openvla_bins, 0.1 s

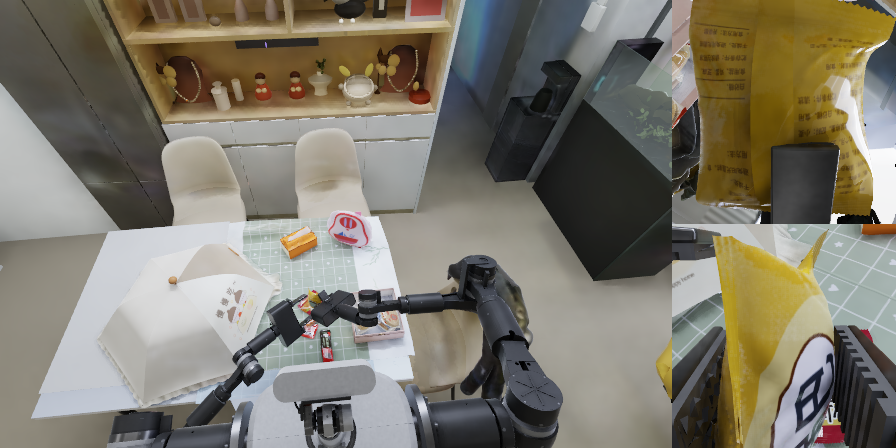R -73 284 1258, -61 -4 79, 72 -45 53, 33. L -106 305 1256, 72 -45 54, -34 -89 -29, 80. Camera 1342, -2 -64 -77

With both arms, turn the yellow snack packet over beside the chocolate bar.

128 128 128 128 128 128 94 120 127 115 128 128 128 255
